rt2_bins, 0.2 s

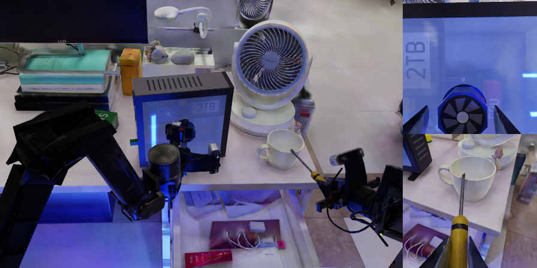R 366 -303 87, 78 46 -42, 51 -86 0, 18. L 437 33 133, 99 -10 0, 0 0 -100, 65. Camera -246 -40 699, 77 4 -64, 9 -99 5

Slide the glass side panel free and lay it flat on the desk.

0 128 128 128 128 128 128 255 128 129 128 127 128 128 108
